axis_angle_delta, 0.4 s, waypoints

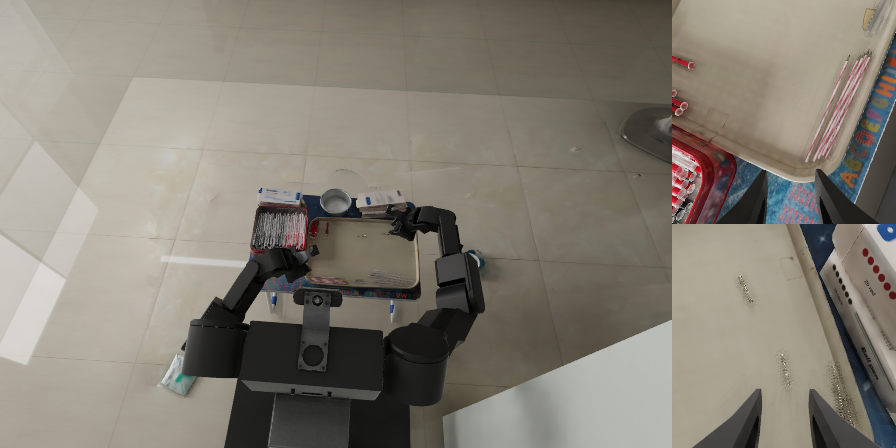R 544 -211 62, 23 53 -82, 96 -28 8, 29. L 368 75 80, 35 -46 -82, -89 -43 -14, 29. Camera -180 -43 1248, 52 2 -85, 7 -100 1

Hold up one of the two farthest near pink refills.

right position: 2.1 0.7 -2.0; rotation: -0.34 0.45 0.83 14.0; gripper: 3.0
left position: 1.1 -1.8 -2.3; rotation: 0.47 0.40 -0.79 16.1; gripper: 2.9
